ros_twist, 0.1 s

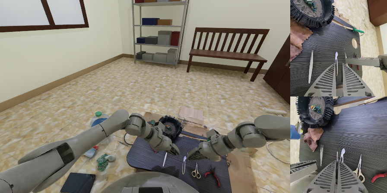R 409 -238 66, 20 47 -86, -21 -84 -50, 2. L 420 -159 93, 4 -67 -74, -30 -72 63, 18. Base. Camera 36 26 727, 84 -1 -54, -1 -100 1

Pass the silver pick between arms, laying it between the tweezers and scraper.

right_twist: {linear: {x: -0.004, y: 0.033, z: 0.017}, angular: {x: 0.17, y: -0.06, z: -0.15}}
right_gripper: {position: 0.000}
left_twist: {linear: {x: 0.002, y: -0.022, z: -0.010}, angular: {x: 0.00, y: 0.00, z: 0.00}}
left_gripper: {position: 0.018}
cmd_vel: {linear: {x: 0.000, y: 0.000}, angular: {z: 0.00}}
